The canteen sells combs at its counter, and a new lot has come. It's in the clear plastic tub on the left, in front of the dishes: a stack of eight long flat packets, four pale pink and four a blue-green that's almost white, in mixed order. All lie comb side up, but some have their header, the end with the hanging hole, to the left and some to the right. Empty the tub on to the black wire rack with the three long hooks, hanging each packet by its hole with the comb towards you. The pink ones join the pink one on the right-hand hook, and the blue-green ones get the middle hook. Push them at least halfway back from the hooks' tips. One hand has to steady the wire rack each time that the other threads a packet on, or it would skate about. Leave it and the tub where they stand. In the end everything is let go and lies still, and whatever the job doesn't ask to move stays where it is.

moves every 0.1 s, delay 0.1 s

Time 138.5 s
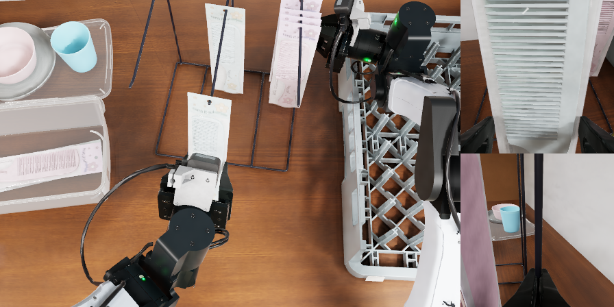C569 R525678379404502527527498596004 L490682316517531594598501482061

hold
hold
L501501503
L501503506
L502504508
L502505508
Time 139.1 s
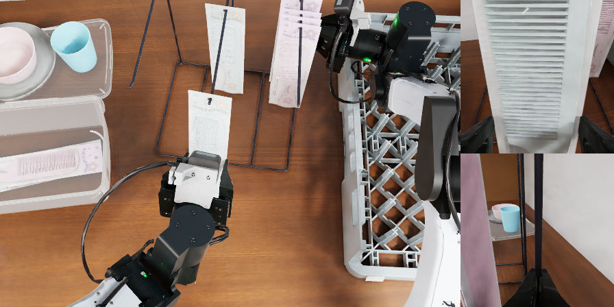C569 R525678379404502527527498596004 L491682317517531594598501482061

L502505507
L502504507
L503504509
L503503511501500500490
L504503513503500500490
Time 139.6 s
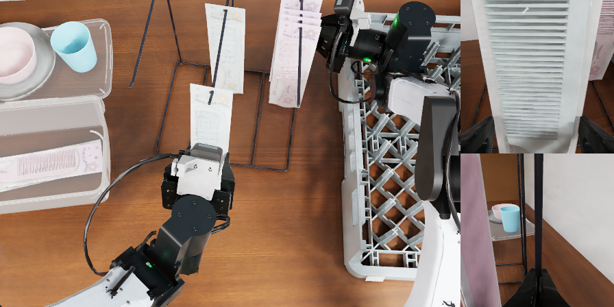C569 R525678379404502527527498596004 L491684321517530594598500482061

L504503514504500500490
L504504518504500501490
L504504520504501501490
L504504523505501500490
L505504524505501500490
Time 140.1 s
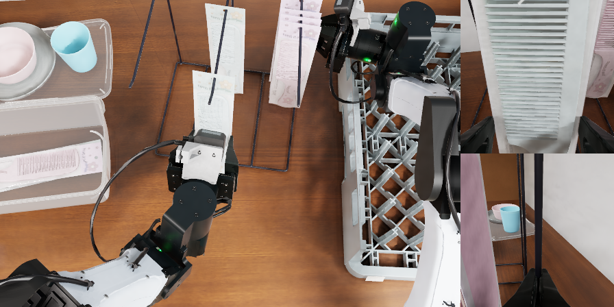C569 R525678379404502527527498596004 L493684329516523596599500483061

L505506525505501501490
L505505526505501501490
L505505526505501500490
L505504525505501500490
L505504525506500500490
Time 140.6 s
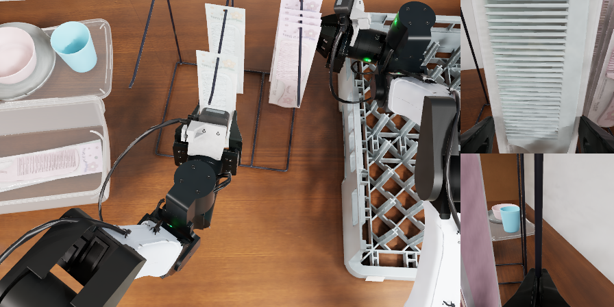C569 R525678379404502527527498596004 L494685341516513598599500484061

L505504525506500500490
L505505524503500501490
L504505522501501501490
L504503520
L504505517
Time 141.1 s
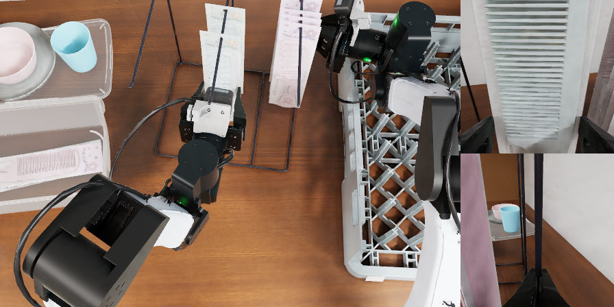C569 R525678379404502527527498596004 L496685352516505599599500484061

L503505512
L503505509
L503505508
L503506509
L503506509
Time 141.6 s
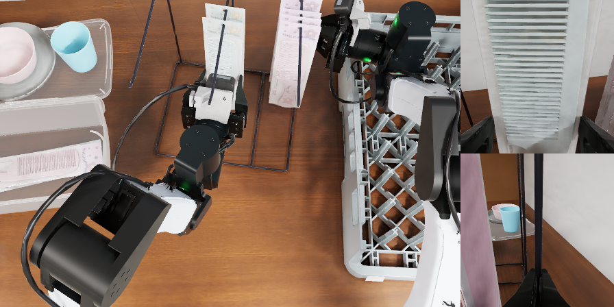C569 R525678379404502527527498596004 L496685357516505599599500484061

L502506506
L502505505
L502506506
L502506505
L502505503499501501517
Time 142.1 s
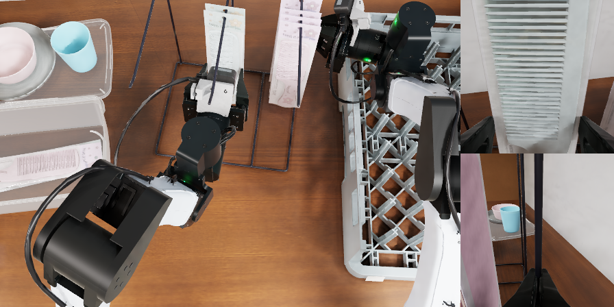C569 R525678379404502527527498596004 L496685360516505599599500484061

L502506501499501501517
L501506500498501501515
L501507499
L501507499
L501506499
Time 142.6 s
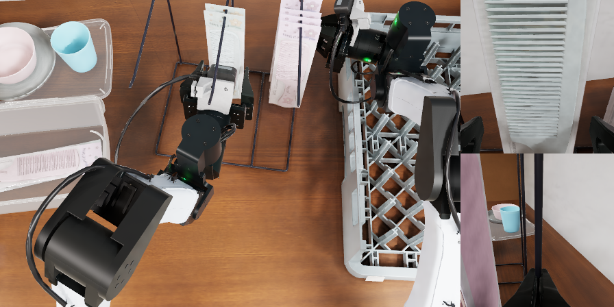C569 R525678379404502527527498596004 L497685361517504599599500483076

L500505499
L500504499
L500503499
L500503499
L500503499
L500502499
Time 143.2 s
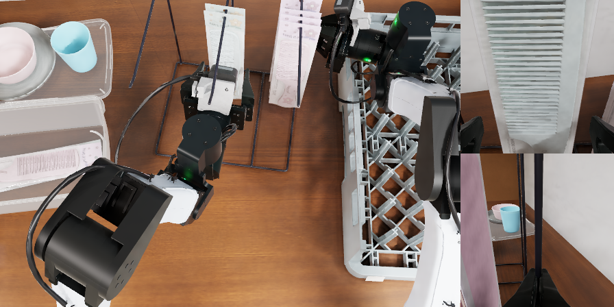C569 R525678379404502527527498596004 L497686361517506598599501483076

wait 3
L497502486
L494502471
L492500459
L492488456
L494479456504499497500
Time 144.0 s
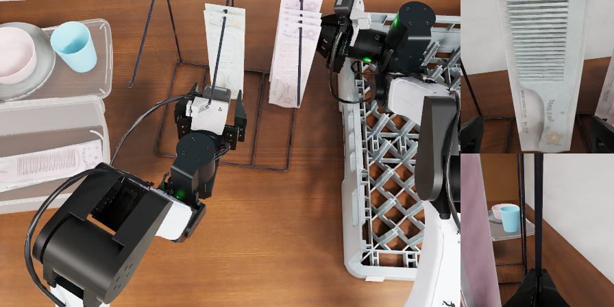C569 R525678379404502527527498596004 L494692352517511598598503482076

L495480468504499497500
L490480469501499498500
L486478466499500499500
L483475460497501498500
L489477471499501497500
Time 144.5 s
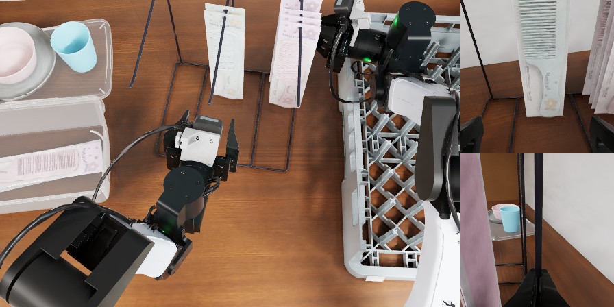C569 R525678379404502527527498596004 L490689337518515597598504481076

L487478472498502497500
L483482469495503499500
L478478464494504499500
L486475475499504497500
L480478482498506499500
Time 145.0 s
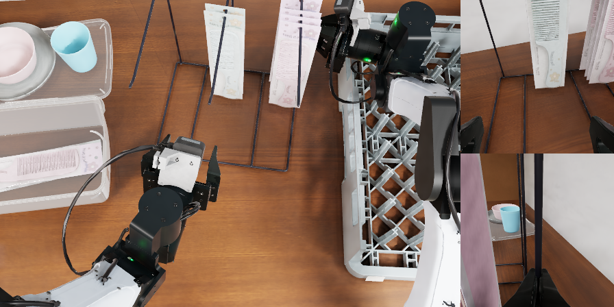C569 R525678379404502527527498596004 L483684324521525595597506477076

L472487483493508504500
L472485483494509504500
L474478487496513505500
L474481491494516507500
L482476497499516506500
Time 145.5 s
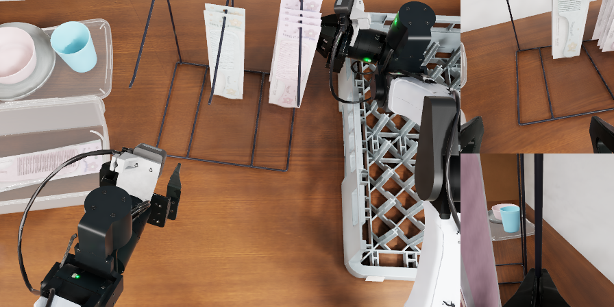C569 R525678379404502527527498596004 L468684316522545587596508472076

L485469499501519506500
L480473497498520508500
L483474499501517508500
L483471501502519509500
L477478498498520511500
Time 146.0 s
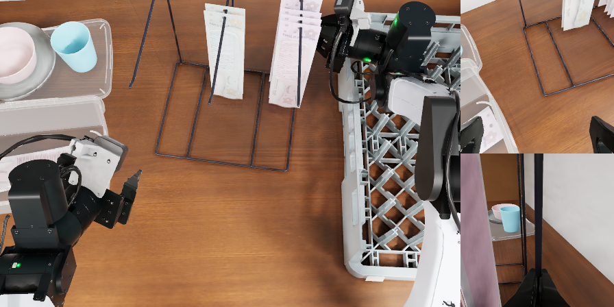C569 R525678379404502527527498596004 L455681314529559576590511458076

L478479501500517510500
L477477504502519511500
L473480502499520513500
L477482505502517511500
L475484508502518513500
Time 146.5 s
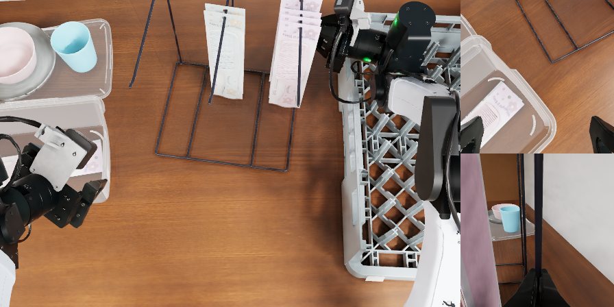C569 R525678379404502527527498596004 L442679312533573560581511442076

L471487506498519514500
L463490509496520517500
L460493512496521519500
L460498513495520521500
L459502514493520521500
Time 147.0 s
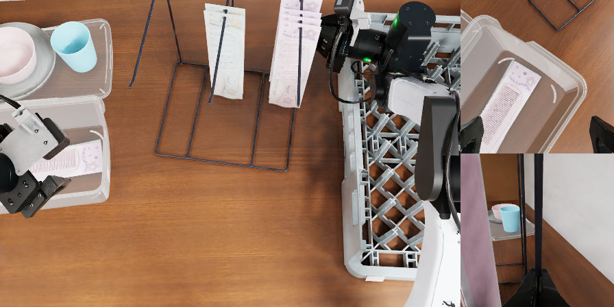C569 R525678379404502527527498596004 L430677313534584542565511425076

L461505514492519521500
L461508516491519521500
L462510516490518522500
L463512516489518521500
L465517516488517521500
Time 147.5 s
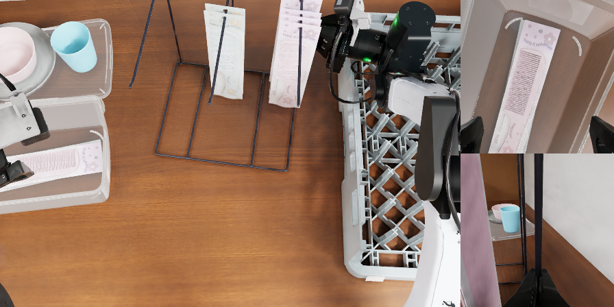C569 R525678379404502527527498596004 L415682319522595521544509411076

L467522517488518521500
L478516512492514516500
L484520507494511512500
L487525507496508510500
L488532508496507509500
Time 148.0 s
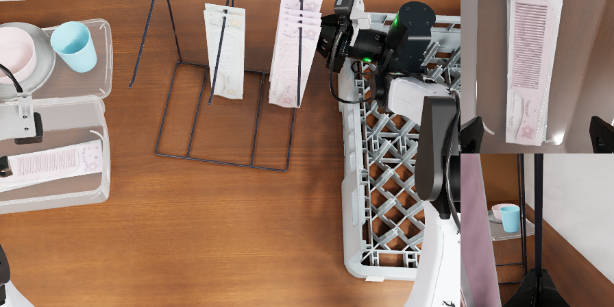C569 R525678379404502527527498596004 L405691323508600504528502404076

L494529504495506507500
L499528499496505504500
L501524499498503503500
L503523498498502502500
L504522498498502501500
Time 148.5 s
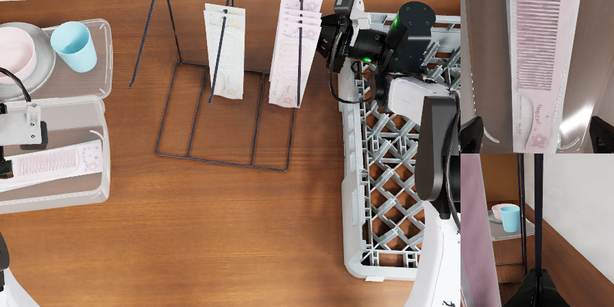C569 R525678379404502527527498596004 L402702325502600502524501403076

L504519499
L504515499
L504513499
L503513499
L504513499
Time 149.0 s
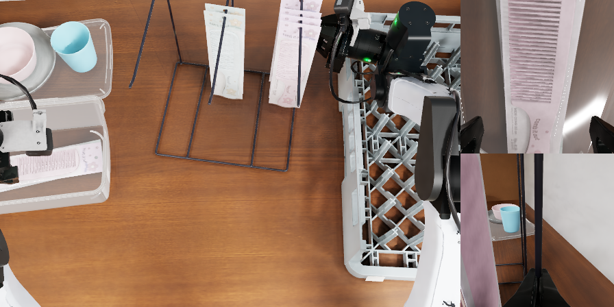C569 R525678379404502527527498596004 L402707325502600501524501403076

L504513499
L504511499
L503508499
L503505499
L503504500
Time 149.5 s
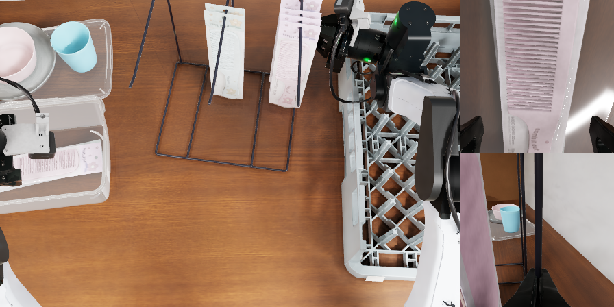C569 R525678379404502527527498596004 L402710325502600501523500403076

L503504500
L503504500
L503504499
L502502499
L501501500
hold
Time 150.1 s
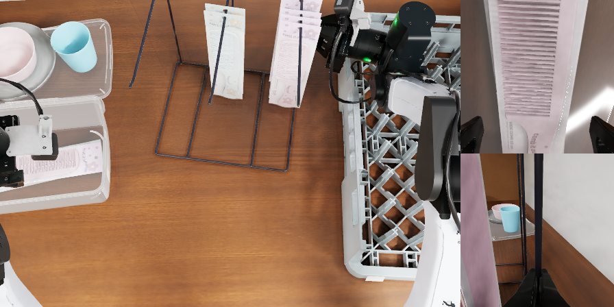C569 R525678379404502527527498596004 L403711324501600500522500403076

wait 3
L502504501500502501500
L503507502500503503500
L504510501499504503500
L503507499498502502500
L501506498
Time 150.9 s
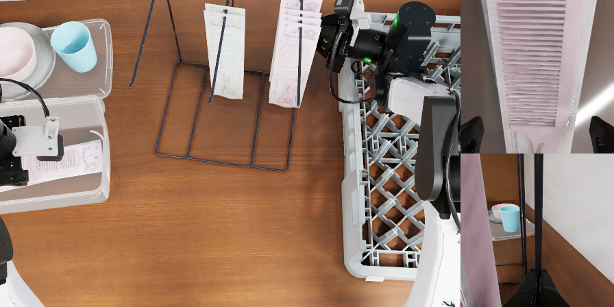C569 R525678379404502527527498596004 L404713325499600500519500402076

L499506499
L500508499
L500509499499501500500
L501506498
L500503499
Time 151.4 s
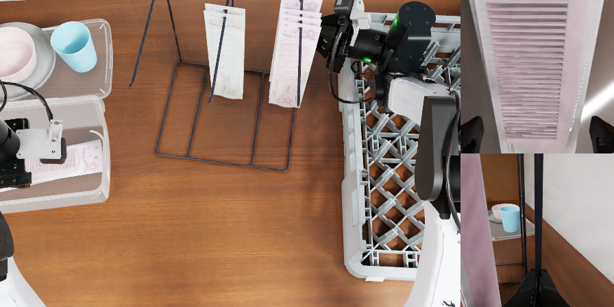C569 R525678379404502527527498596004 L404716325498600499519500402076

hold
hold
hold
L500500500500500500460
L500500500500500500460
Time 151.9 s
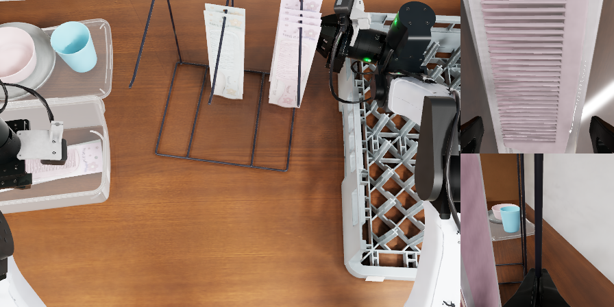C569 R525678379404502527527498596004 L404717325498600499518499402068

L500500500500500500460
L500500500500500500460
L500500500500500500460
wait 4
L500497500
L500494500
L500487501
L500481502
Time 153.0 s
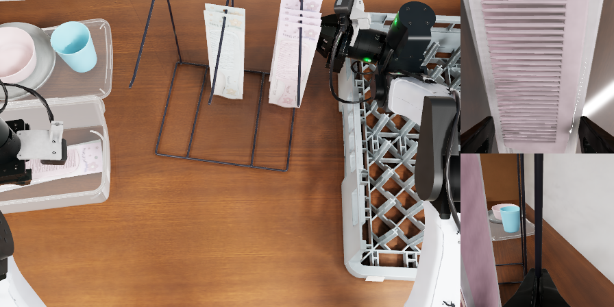C569 R525678379404502527527498596004 L404717325498600499518499402061

L497466507
L494452514504500502490
L494436516506500502490
L496427511506500502490
L503420503509497500490
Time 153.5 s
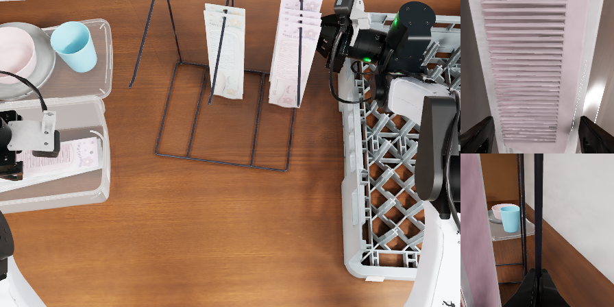C569 R525678379404502527527498596004 L404706324500600493518493402061

L508416499514494499490
L518424492518489494490
L525436489520485489490
L531450483519482485490
L533461477517481482490
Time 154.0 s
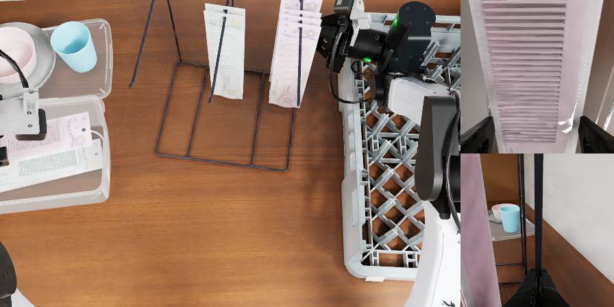C569 R525678379404502527527498596004 L410682322504600506524505403061

L533466476517480480490
L533466479518480480490
L538467481518480480490
L541469482518480480490
L530476488513485484490
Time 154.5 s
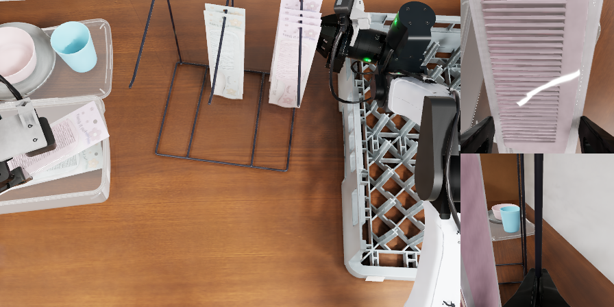C569 R525678379404502527527498596004 L422672312519594528546516413061

L533479490512486484490
L538483491512486484490
L535484488510487485490
L541483490511487485490
L543487492511487485490
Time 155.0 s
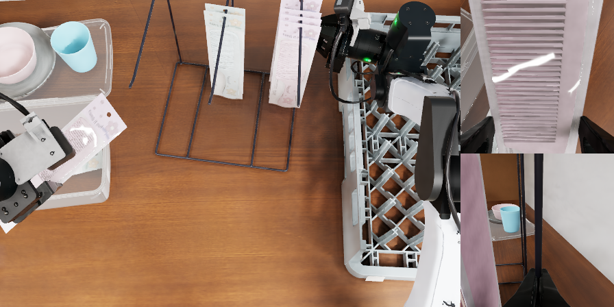C569 R525678379404502527527498596004 L434668307525586545562522424061

L547491489509487484490
L546493489508487484490
L546496491507486484490
L544500492505485485490
L527500493502486488490
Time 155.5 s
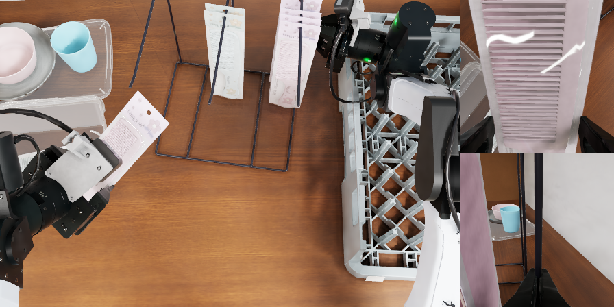C569 R525678379404502527527498596004 L454668306532573560570524433061

L523501494502485489490
L527501496504485490490
L535501494505485489490
L520500496503485491490
L517501498503483491490
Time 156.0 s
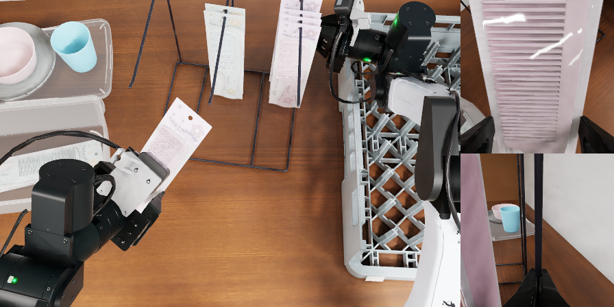C569 R525678379404502527527498596004 L470670303536566566577519439061

L522500500506483491490
L530500498507484490490
L515499500505484492490
L514500502504483492490
L520500503506483491490
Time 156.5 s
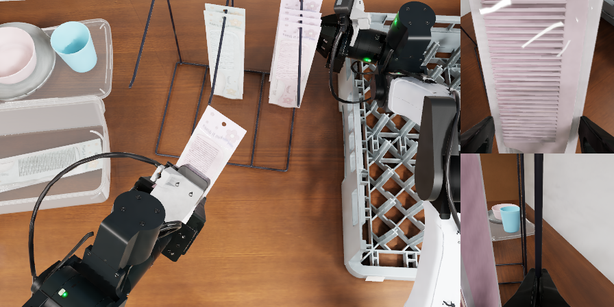C569 R525678379404502527527498596004 L484673302535558573584516448061

L529502501507484490490
L515502502505484493490
L513501502505483492490
L520498503507484490490
L528500501508485490490
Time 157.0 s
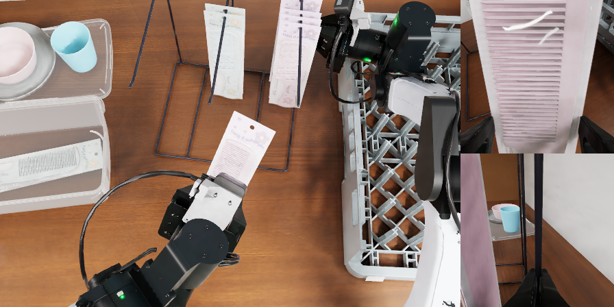C569 R525678379404502527527498596004 L498675301531550581590512458061

L516500502506486493490
L516497503507486492490
L523491504509485489490
L531492502509486489490
L523487504507487489490
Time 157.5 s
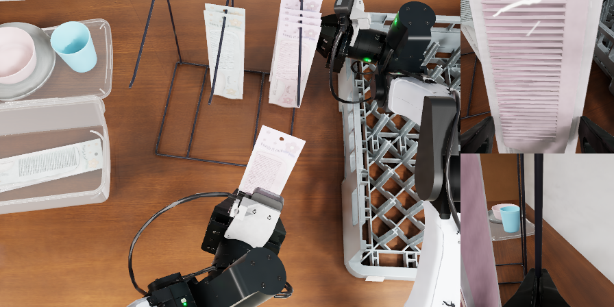C569 R525678379404502527527498596004 L511681300526543587594510468061

L517483513507489489490
L513483520506490489490
L514486521505492491490
L509488518504494494490
L505486518504495494490
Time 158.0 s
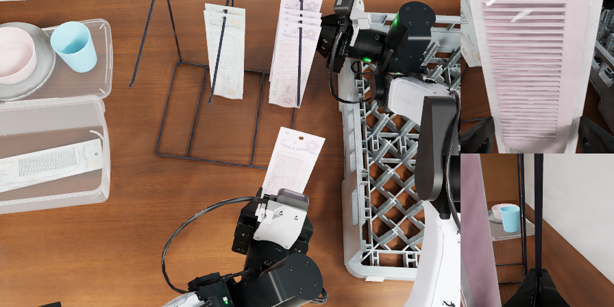C569 R525678379404502527527498596004 L520683303522536591597505475061

L501485520503495495490
L500485520503496496490
L501485518502497496490
L502486517502498496490
L504487516502498496490
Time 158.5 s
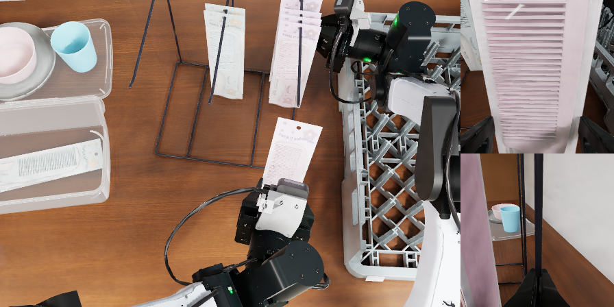C569 R525678379404502527527498596004 L520683307519534592598504478061

L504487516502499496490
L504486514502499496490
L503485511502499496490
L504485509502499496490
L504485509502499496490
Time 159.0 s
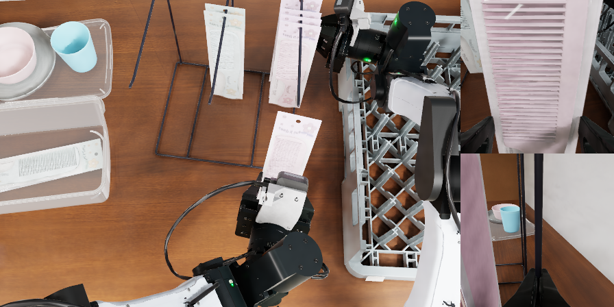C569 R525678379404502527527498596004 L520684309519534592598504478061

L503485509502499496490
L503485508501499496490
L502488506501499497490
L501492503
L499496501
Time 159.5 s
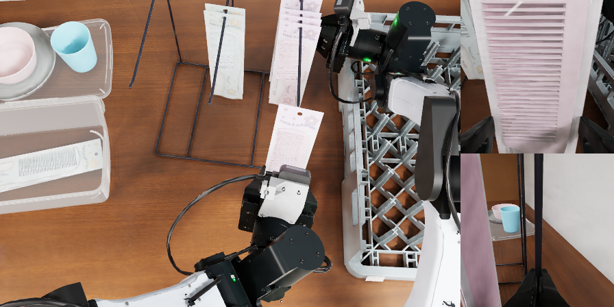C569 R525678379404502527527498596004 L521681311519533593598502479061

L499497501
L499497500
L500496500
L500497500
L500496500
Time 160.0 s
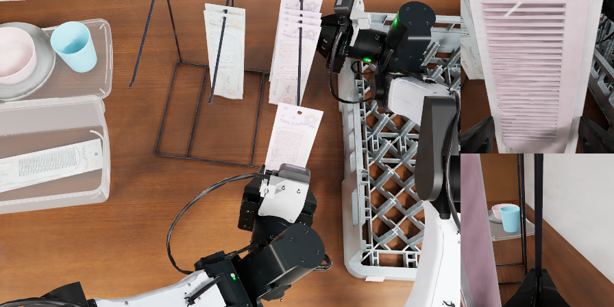C569 R525678379404502527527498596004 L521681312519533592598502479061

L500497500
L500498500
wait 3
L500500501
L500500503
L500501504
L500501505
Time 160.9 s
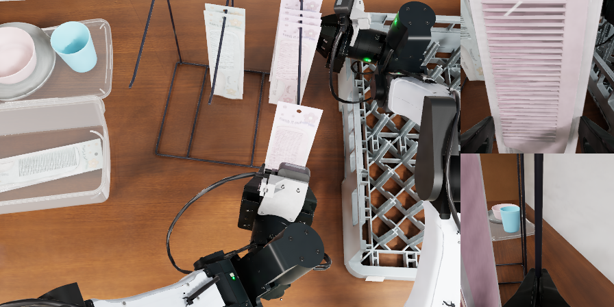C569 R525678379404502527527498596004 L520681312519533593598501479061

L501502503
L502502502
L502502501
L502502501
L501503501
L501503501
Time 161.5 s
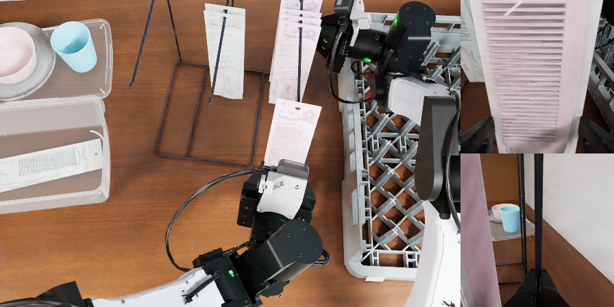C569 R525678379404502527527498596004 L520680313519532593598501479061

L501503501
L501504500
L501504500
L500504500
L500503500
L500502500
